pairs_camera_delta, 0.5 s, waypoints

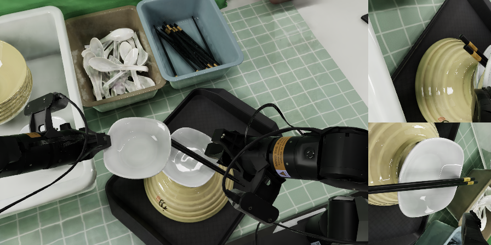R 60 56 537, -57 6 82, -74 -47 -49, 27. L -153 33 587, 51 -9 85, 83 -20 -52, 3. Camera 749, 0 -45 -89

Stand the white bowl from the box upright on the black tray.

R: position x=+0 y=-1 z=-2 rotation rx=+2.9 ry=-1.0 rz=-2.2 grip=+1 | L: position x=+40 y=-2 z=-8 rotation rx=+1.0 ry=+1.4 rz=+2.9 grip=-3
